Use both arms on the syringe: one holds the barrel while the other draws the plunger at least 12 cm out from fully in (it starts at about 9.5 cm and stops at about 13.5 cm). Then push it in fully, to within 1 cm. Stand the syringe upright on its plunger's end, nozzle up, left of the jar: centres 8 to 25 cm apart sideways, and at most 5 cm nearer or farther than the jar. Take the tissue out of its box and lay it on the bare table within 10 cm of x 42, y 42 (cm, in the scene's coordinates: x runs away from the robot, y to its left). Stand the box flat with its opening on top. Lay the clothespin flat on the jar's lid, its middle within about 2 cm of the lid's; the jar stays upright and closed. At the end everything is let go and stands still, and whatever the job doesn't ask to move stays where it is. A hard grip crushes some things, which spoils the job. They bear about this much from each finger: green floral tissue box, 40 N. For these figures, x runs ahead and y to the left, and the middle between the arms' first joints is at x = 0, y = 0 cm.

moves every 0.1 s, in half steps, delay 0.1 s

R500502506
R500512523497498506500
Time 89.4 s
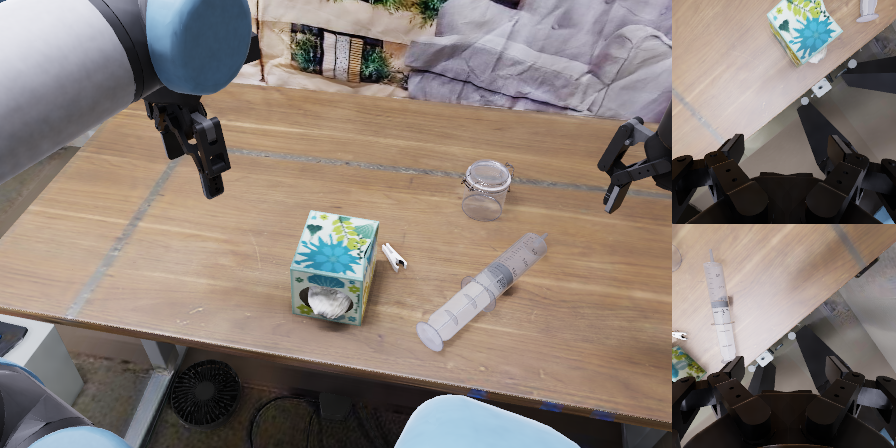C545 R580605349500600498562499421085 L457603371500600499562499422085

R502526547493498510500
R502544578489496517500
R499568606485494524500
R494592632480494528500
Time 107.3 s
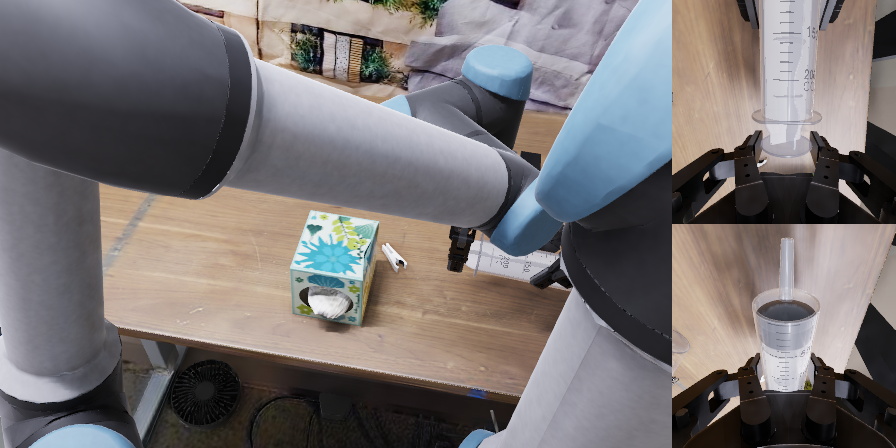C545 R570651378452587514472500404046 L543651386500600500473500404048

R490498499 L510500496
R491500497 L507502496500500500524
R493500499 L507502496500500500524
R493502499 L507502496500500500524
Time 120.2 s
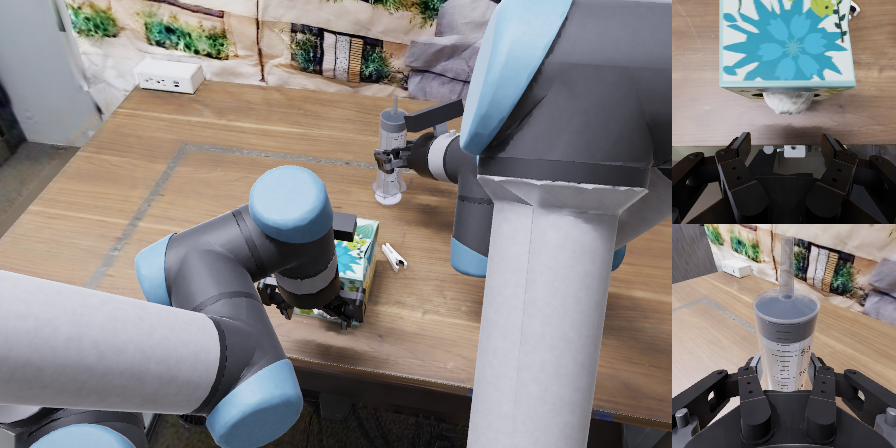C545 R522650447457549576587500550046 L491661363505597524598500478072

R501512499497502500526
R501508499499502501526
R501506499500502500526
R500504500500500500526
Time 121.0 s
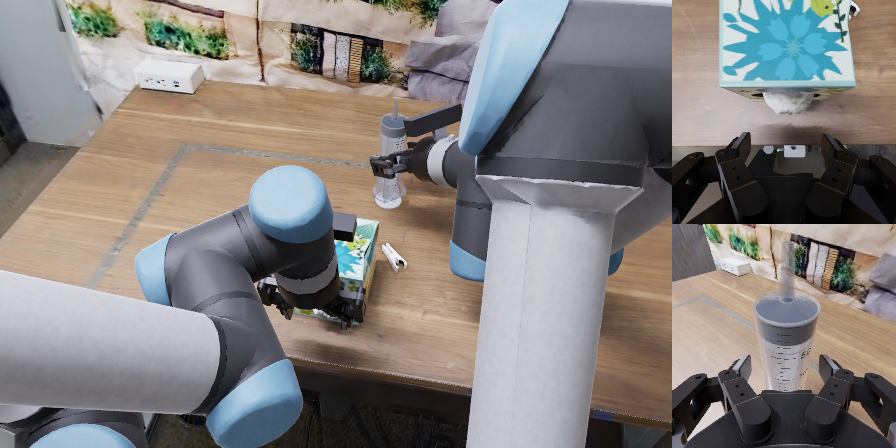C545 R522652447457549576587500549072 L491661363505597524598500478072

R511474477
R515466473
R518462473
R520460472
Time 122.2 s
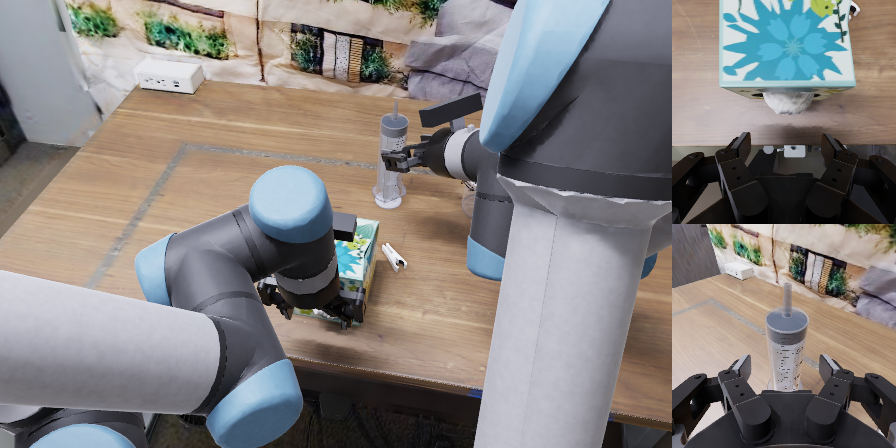C545 R527641437457550575587500549072 L491661363505597524598500478072

R518460470
R520460469
R520460469
R517466474
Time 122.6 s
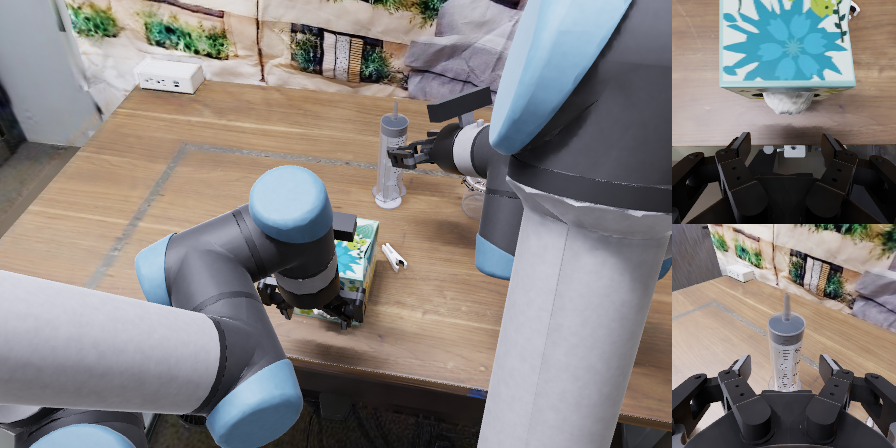C545 R529636434457550575587500549072 L491661363505597524598500478072

R514474480
R510480487
R508486491
R506490494
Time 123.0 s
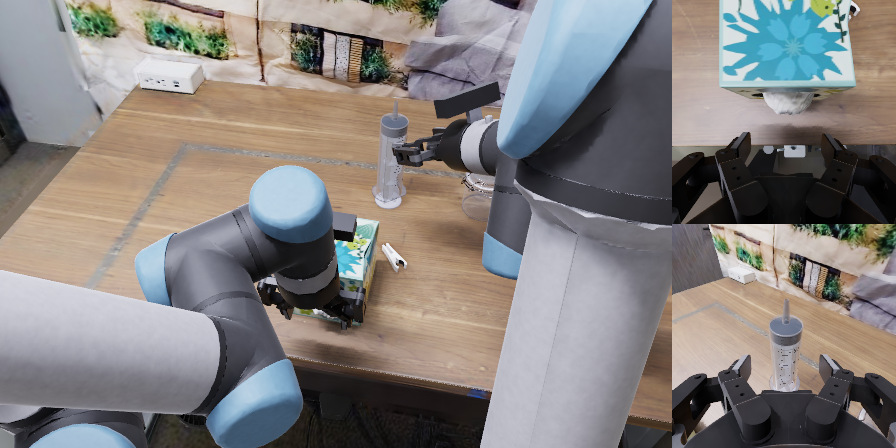C545 R530634432457550575587500549072 L491661363505597524598500478072

R504494496
R503496497
R503496497
R501496499
R501498499
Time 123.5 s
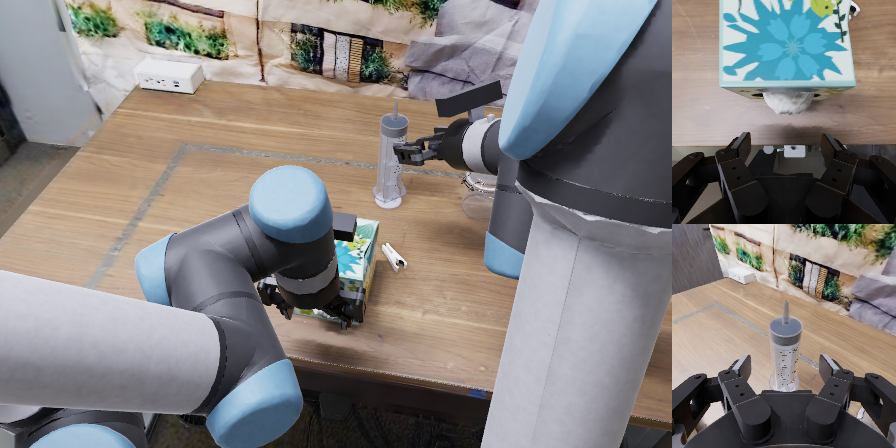C545 R530633432457550576587500549072 L491661363505597524598500478072

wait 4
L503506508
L507514518
L509520528
L511524534
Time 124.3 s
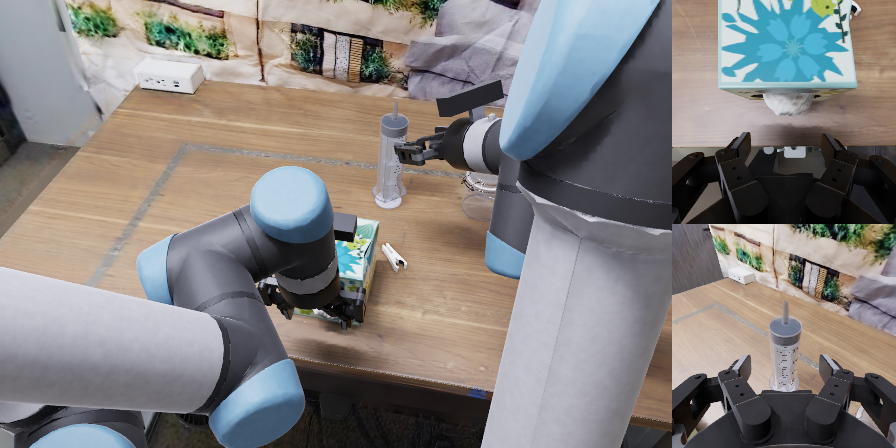C545 R530633432457550576587500549072 L492662365505597524598500478072

L513524538
L512526540
L513526541
L510522535
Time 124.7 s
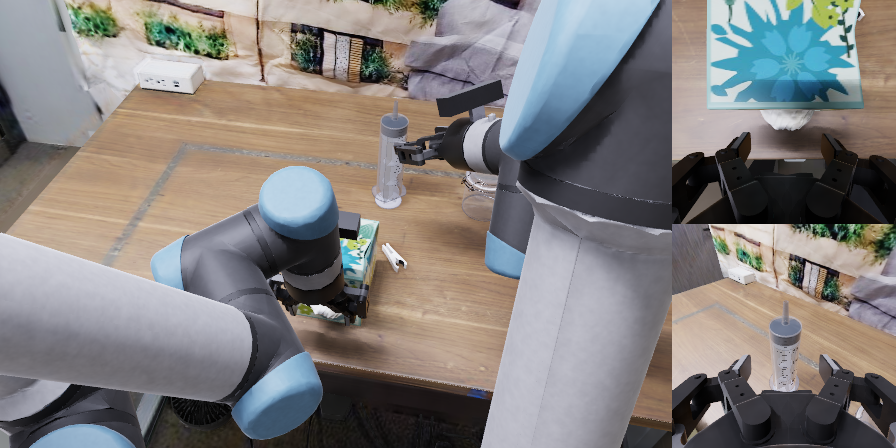C545 R530633432457550576587500549072 L493666369505597524598500478072

L510518530
L507514524
L506510520
L504508516
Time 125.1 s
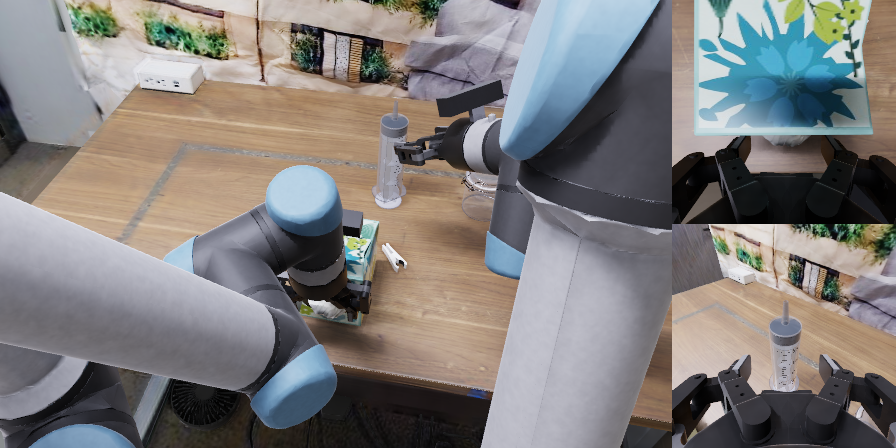C545 R530633432457550576587500549072 L494668372505597524598500478072

L503504511500498500460
L503502508500498500460
L503500506500498500460
L501500504
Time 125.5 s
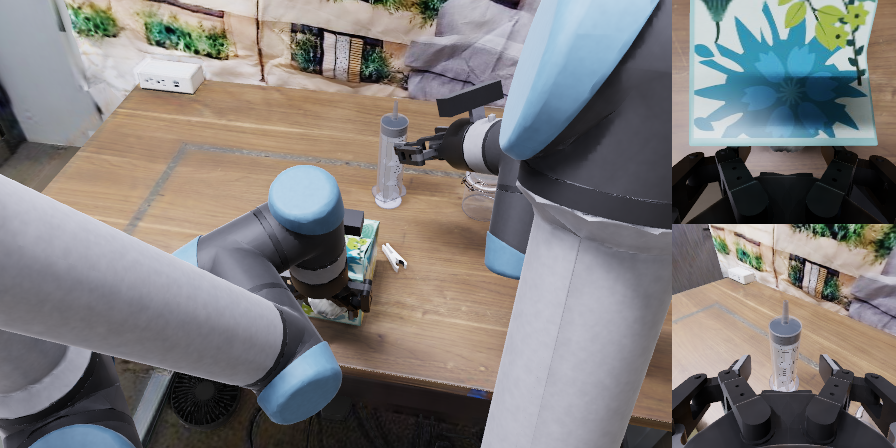C545 R530633432457550576587500549072 L494668373505597524598500478055

L501500504500500500460
L500500503500500500460
L501498501500500500460
L501498501500500500460
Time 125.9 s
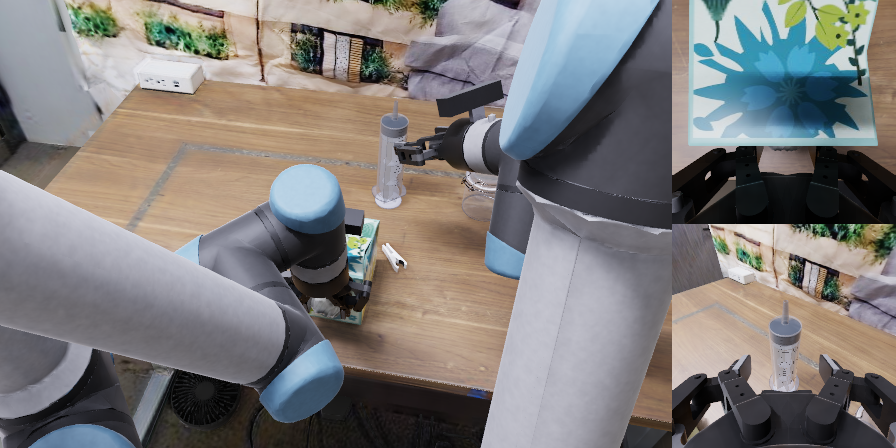C545 R530633432457550576587500549072 L494668373505597524598500479046

L497500492500500500460
L493504484
L490504473
L487504462
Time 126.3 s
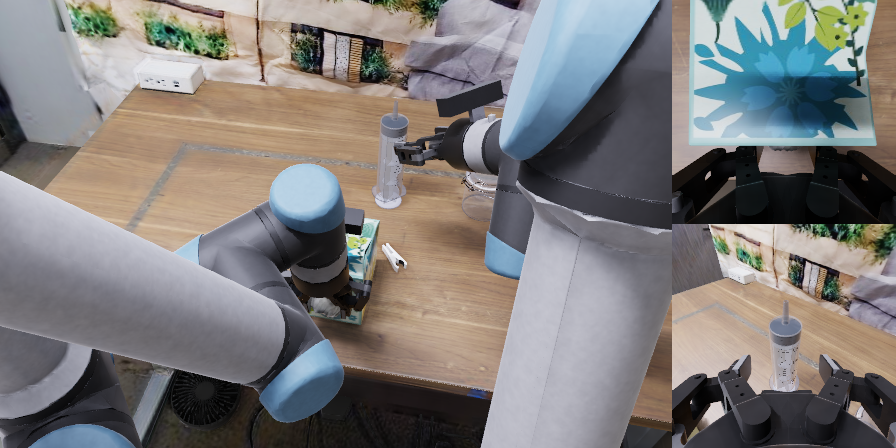C545 R530633432457550576587500549072 L494668372505597524598500479046

L487502456
L487502451
L486502449
L484504448
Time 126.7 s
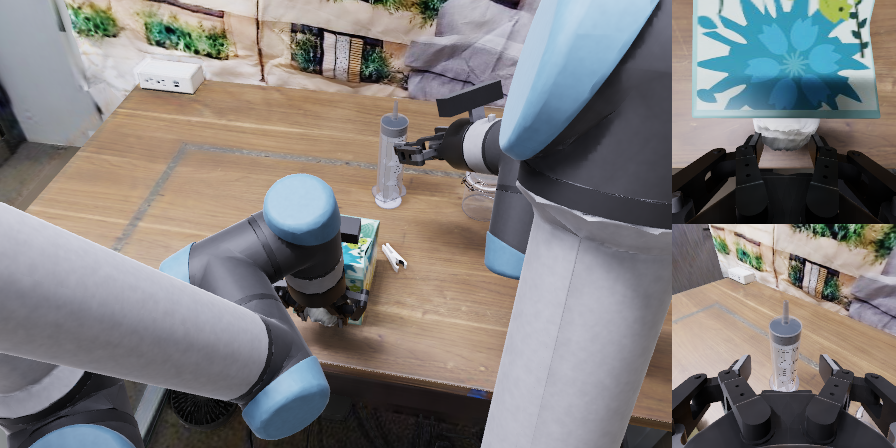C545 R530633432457550576587500549072 L493668367505597524598500479046

L484504448
L486504455
L488504455
L487502453
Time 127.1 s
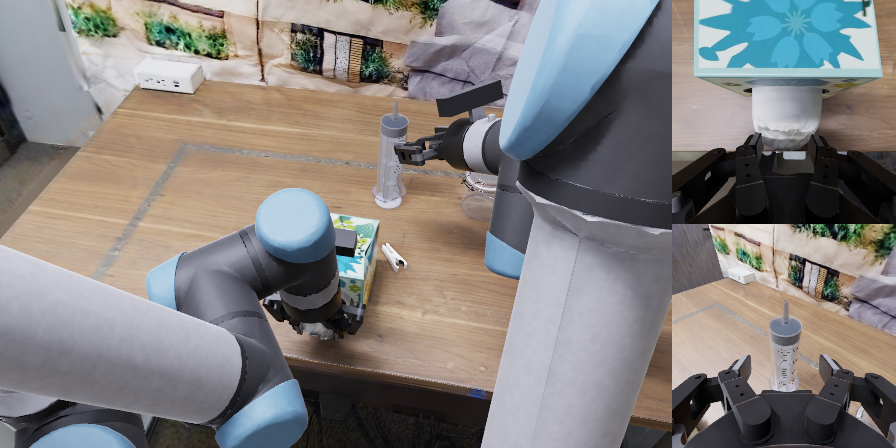C545 R530633432457550576587500549072 L491668362505597524598500479046

L486502452
L486502449
L486504449
L486504449
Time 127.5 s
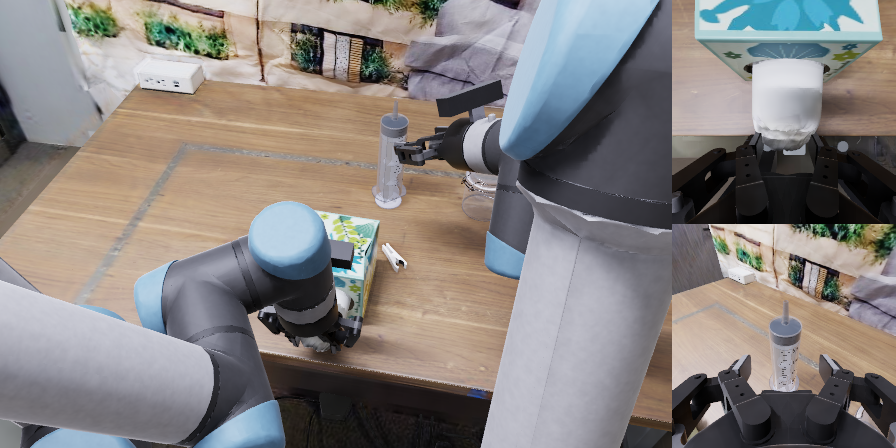C545 R530633432457550576587500549072 L490668356505597524598500479046

L486504449
L487504456
L479500470
L469498483
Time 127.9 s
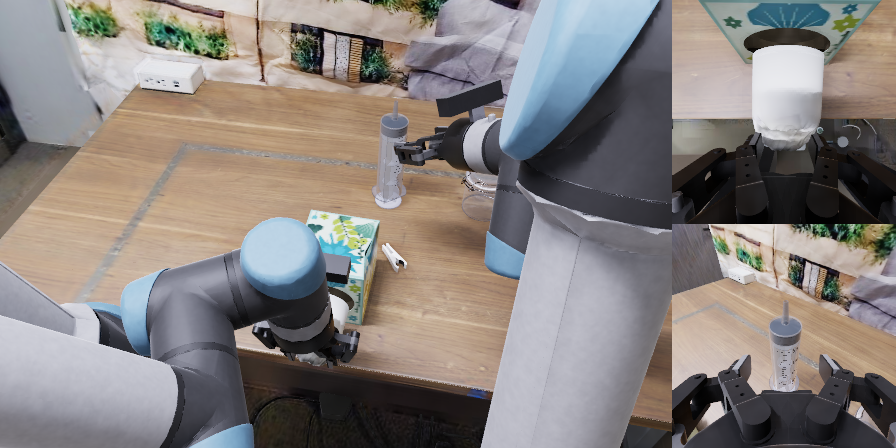C545 R530633432457550576587500549072 L489668352505597524598500479045

L460496495
L453494502
L449494503
L448494505
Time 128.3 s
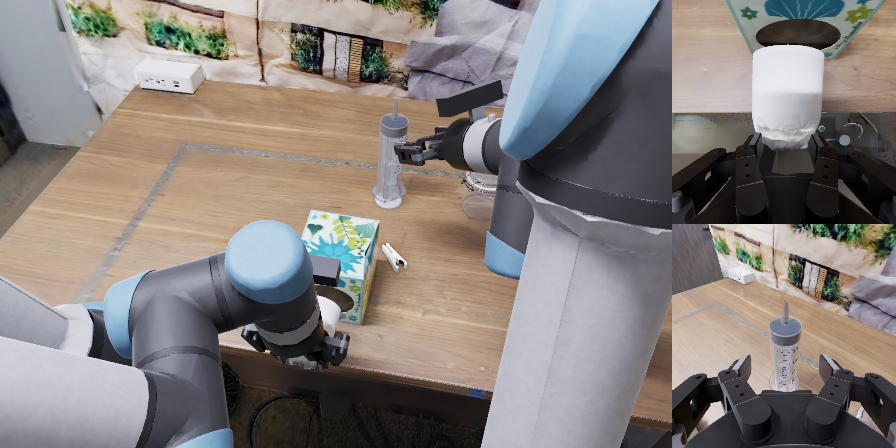C545 R530633432457550576587500549072 L485667351505597524598500479045

L446494506
L446494506
L458496506
L458498506
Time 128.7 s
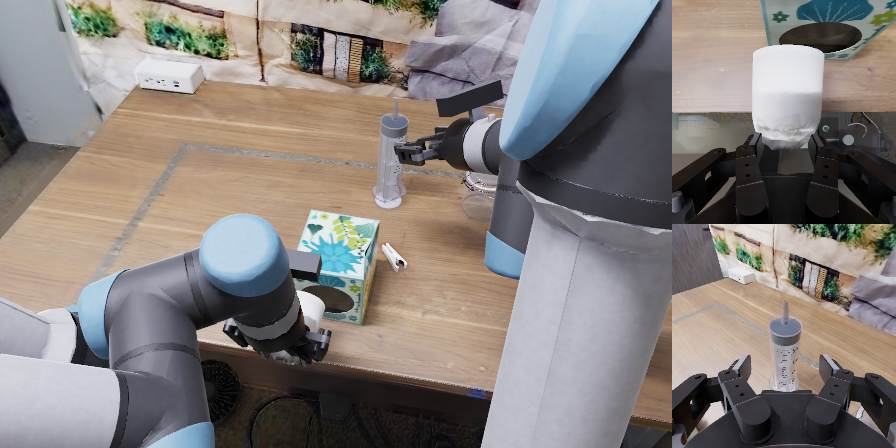C545 R530633432457550576587500549072 L479666352505597524598500479045

L458498509
L455500512
L452500512
L451500513
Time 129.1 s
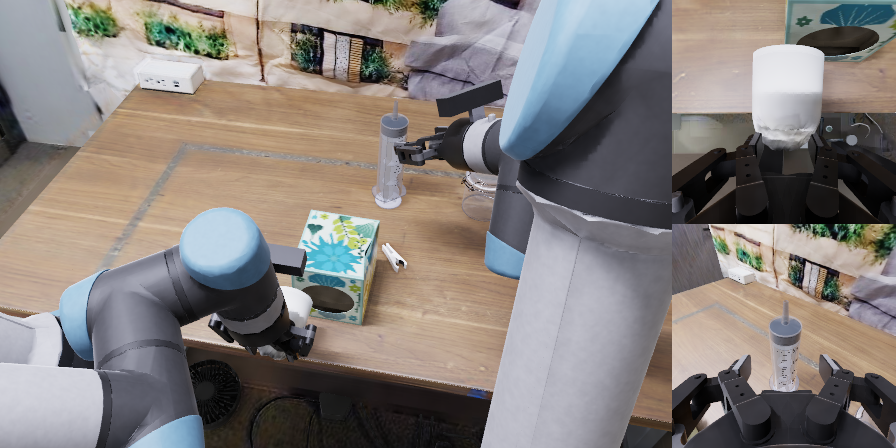C545 R530633432457550576587500549072 L474665354505597524598500479045

L449500514
L449500514
L449500514
L458500512
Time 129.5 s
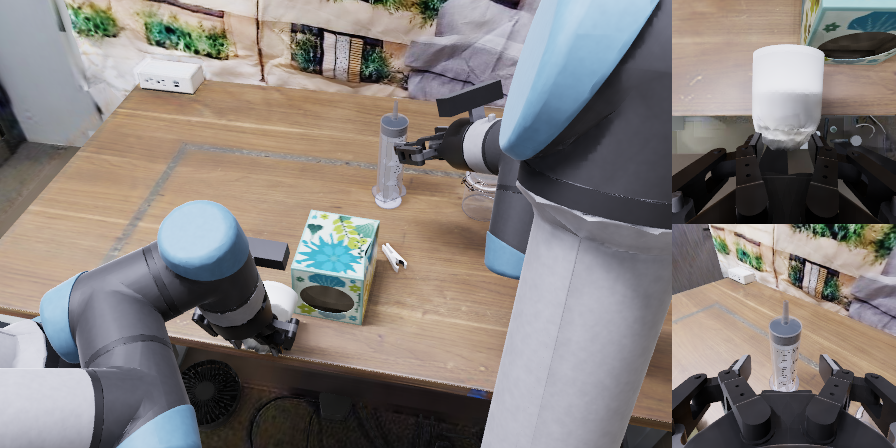C545 R530633432457550576587500549072 L468664356505597524598500479045

L459502513
L459504516
L459504519
L456506521
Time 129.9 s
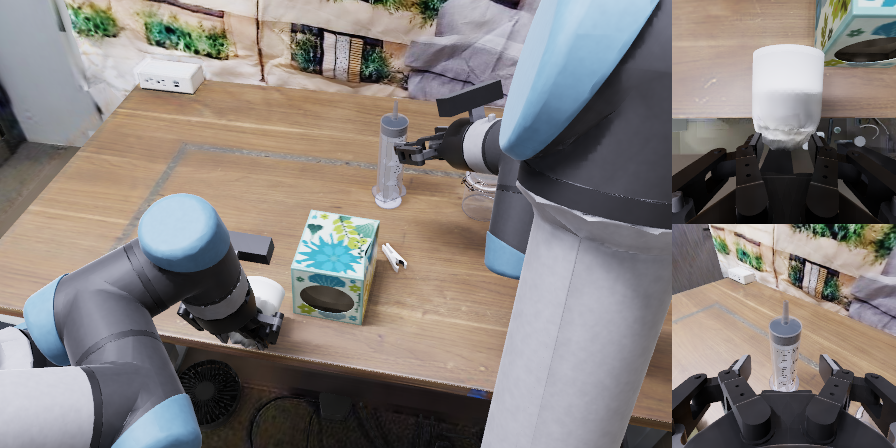C545 R530633432457550576587500549072 L464664358505597524598500479045

L456506524
L456506524
L458504526
L458504526
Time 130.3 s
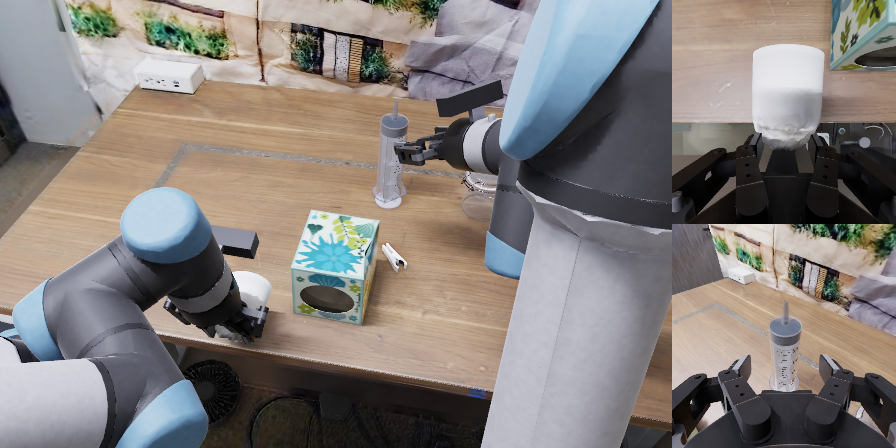C545 R530633432457550576587500549072 L459665361505597524598500479045

L468502519
L469504520
L469506523
L466506526
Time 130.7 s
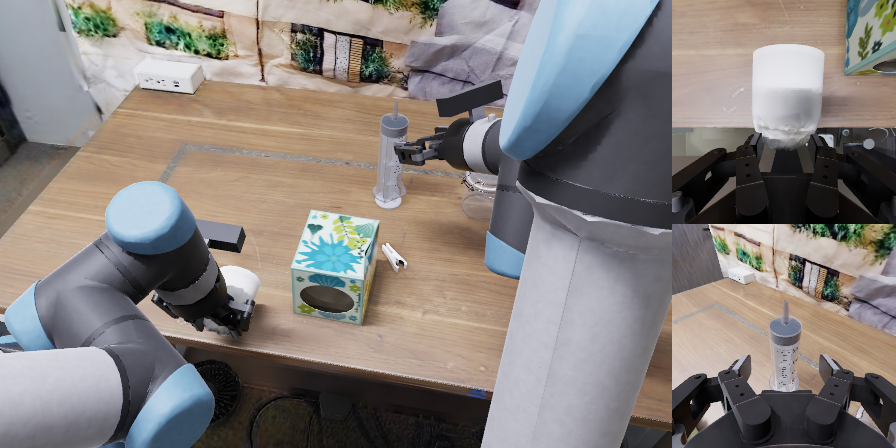C545 R530633432457550576587500549072 L455665363505597524598500479045

L463508528
L463508528
L462508530
L462508530
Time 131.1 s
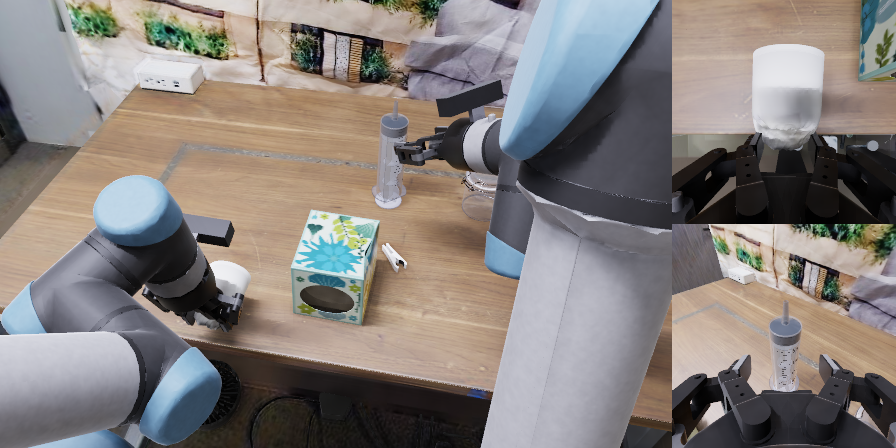C545 R530633432457550576587500549072 L451666367505597524598500479045

L462508530
L469508526
L469508526
L469510526
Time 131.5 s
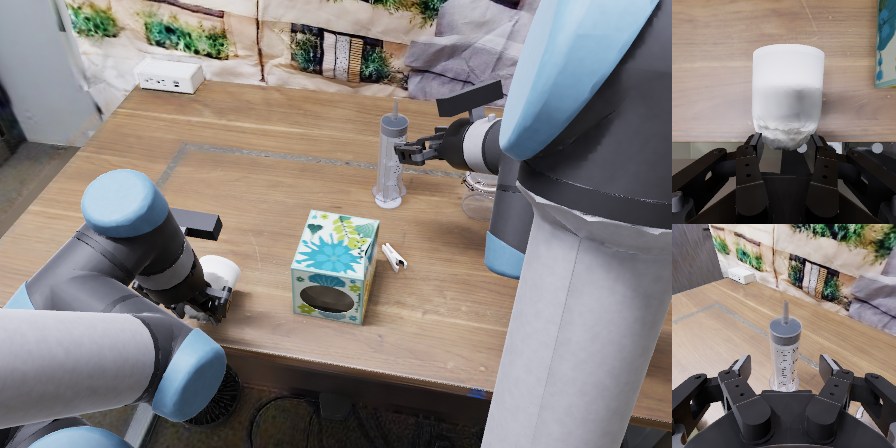C545 R530633432457550576587500549072 L446667371505597524598500479045

L468512527
L465512527
L463512528
L463512528
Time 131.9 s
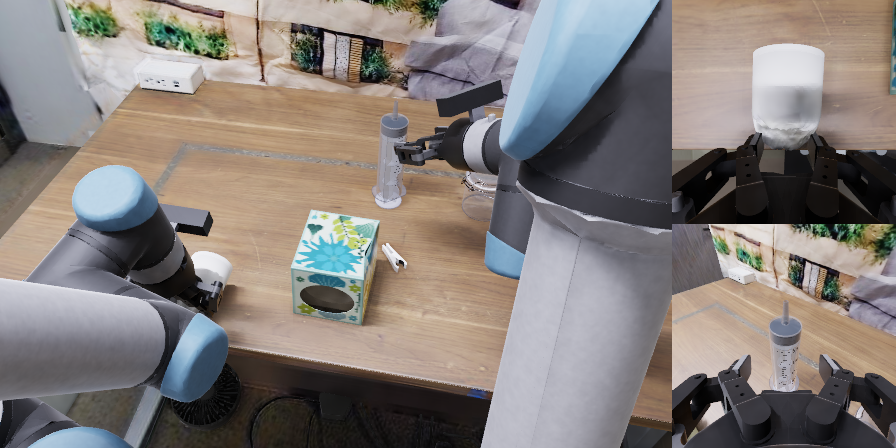C545 R530633432457550576587500549072 L442669374505597524598500479045

L463514528
L463514528
L470512524
L470512524
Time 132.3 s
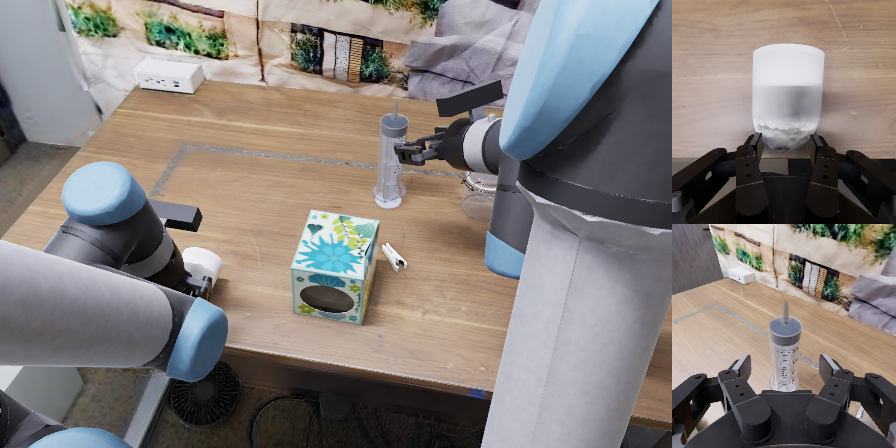C545 R530633432457550576587500549072 L438670377505597524598500479045

L470512524
L469514526
L466516528
L466516528
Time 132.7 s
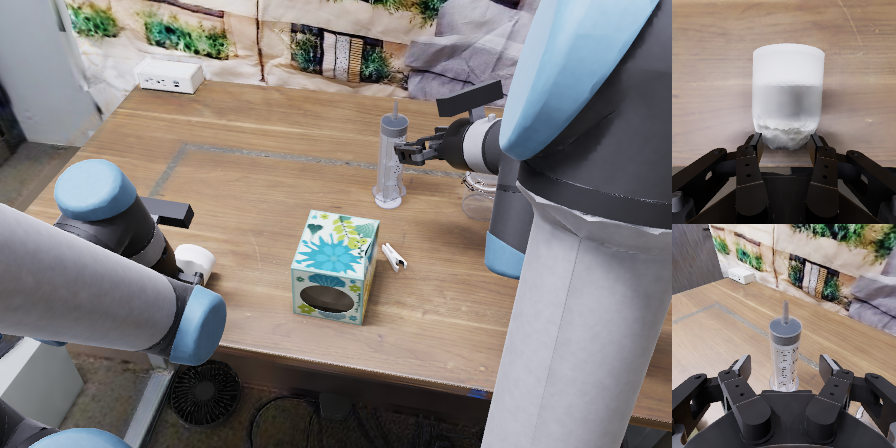C545 R530633432457550576587500549072 L434671380505597524598500479045

L465516530
L465516530
L466516528
L473516521
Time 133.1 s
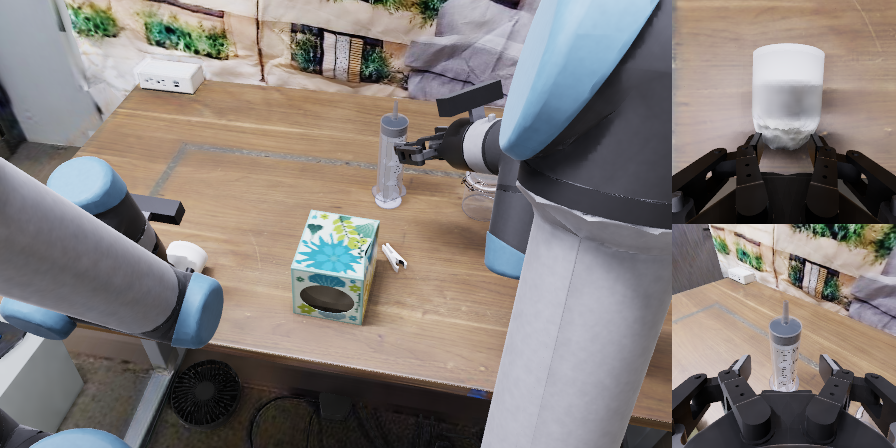C545 R530633432457550576587500549072 L430673384505597524598500479044

L483516514
L490514507500500500525
L494512503500500500525
L497508500500500500525
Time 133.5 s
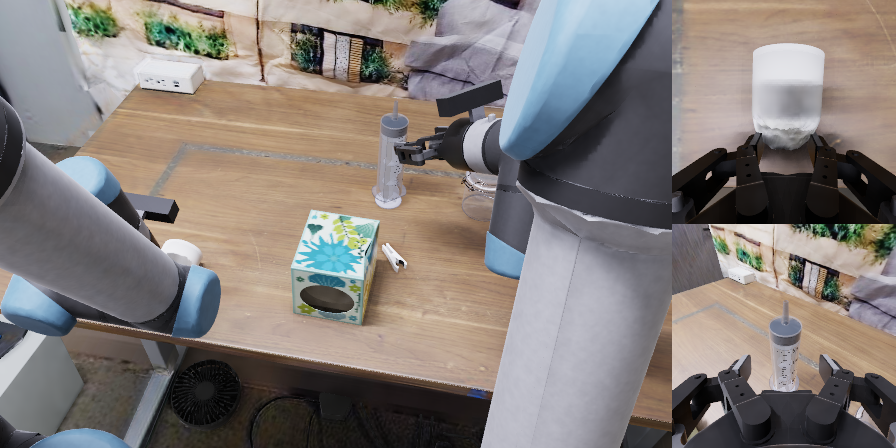C545 R530633432457550576587500549072 L428675386505597524598500479045

L499506499500500500525
L500504497500500500525
L500502497500500500510
L499492493
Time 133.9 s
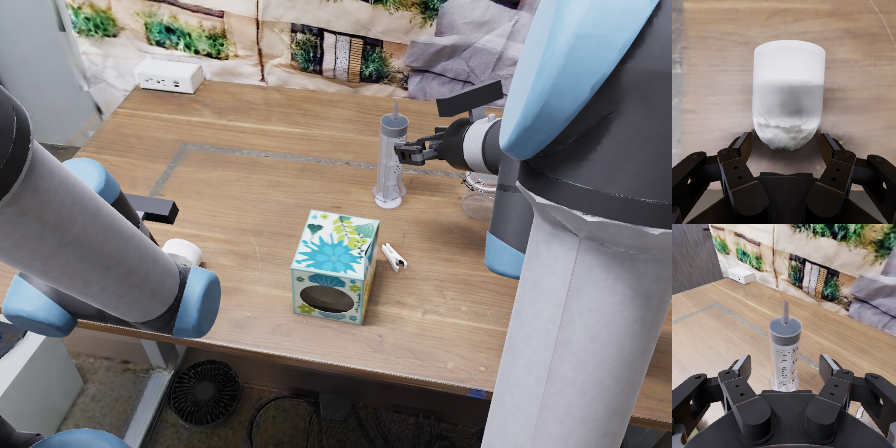C545 R530633432457550576587500549072 L428675386505597524598500479069

L499480487
L497470483
L497462480
L496456479
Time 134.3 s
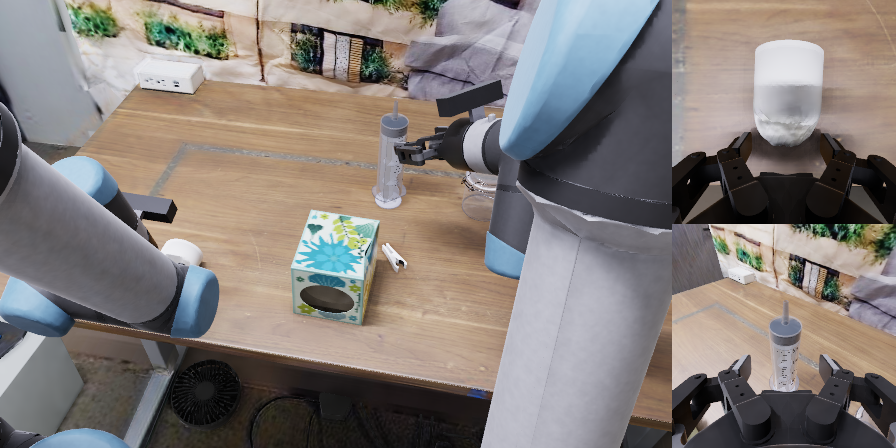C545 R530633432457550576587500549072 L428673385505597524598500479070

L496454479
L496454479
L496454479
L497464483
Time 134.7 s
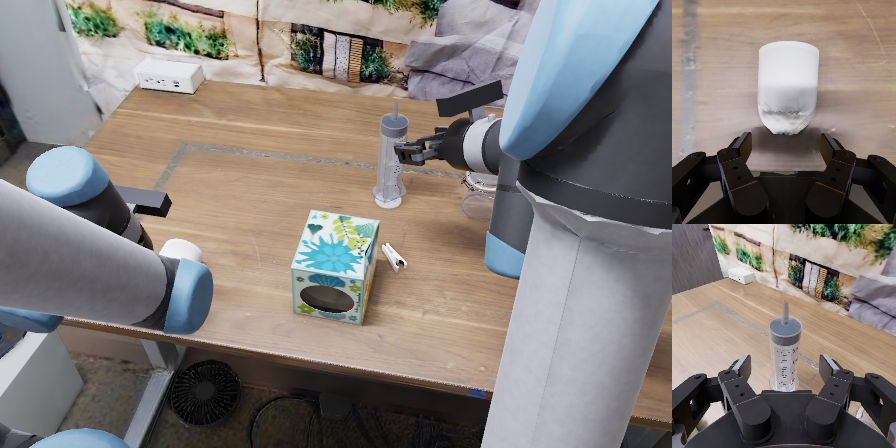C545 R530633432457550576587500549072 L427667382505597524598500479070

L497472489
L499480493
L499486496
L499490499
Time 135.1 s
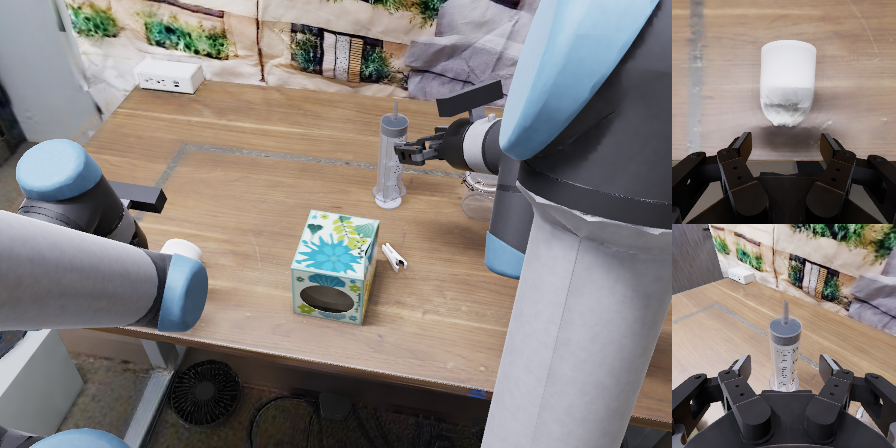C545 R530633432457550576587500549072 L427665381505597524598500479070

L500494500
L500494500
L501496501
L501496501
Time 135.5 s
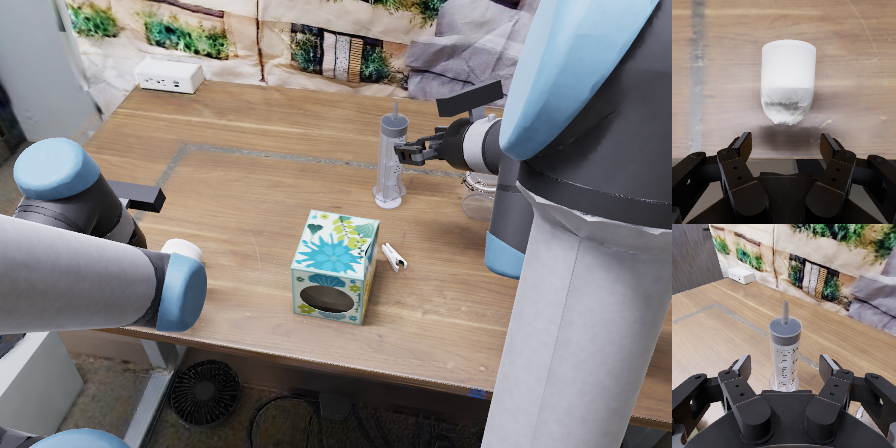C545 R530633432457550576587500549072 L427665380505597524598500479070

hold
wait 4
R494500494499502501500
R477502472493506501500
R452504438484514501500
